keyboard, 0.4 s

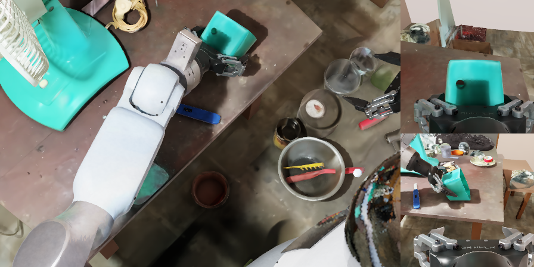R 295 1085 502, -64 58 50, 61 -3 80, 103. L 58 1182 628, 47 60 65, 81 0 -58, 103. Camera 1218, 0 94 34, 100 0 0

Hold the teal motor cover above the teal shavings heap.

L> x41
